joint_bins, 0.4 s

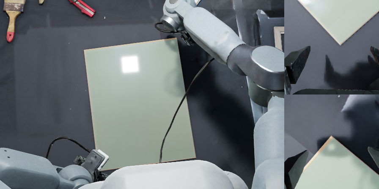R joints -7 77 -58 40 148 -10 58, 559 -149 63, 6 -7 -100, -69 -72 1, 91. L joints 13 -42 105 -113 -84 10 -48, 124 171 68, 13 -10 -99, -65 -76 -1, 90. Camera 104 22 1459, 18 -2 -98, -9 -100 0

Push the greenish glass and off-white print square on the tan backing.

128 115 149 157 117 131 151 254 120 143 125 104 129 139 119 254
